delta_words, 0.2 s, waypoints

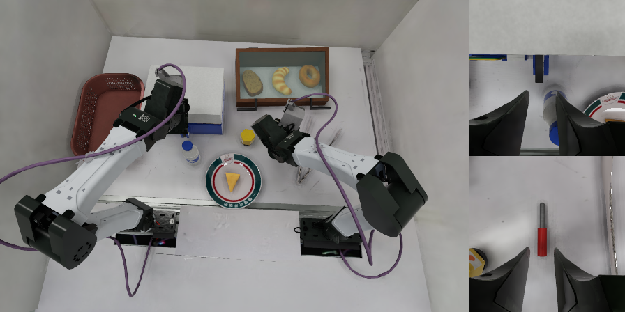R 173 774 321, 27 70 66, 92 1 -39, 29. L -163 669 328, 4 79 61, 100 -2 -4, 29. Camera 839, 1 95 31, 100 -2 0

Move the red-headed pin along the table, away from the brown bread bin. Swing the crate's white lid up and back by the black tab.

R up 1 away 1 tipaway 0 close 1 L left 3 away 4 tipaway 1 tipleft 1 close 1
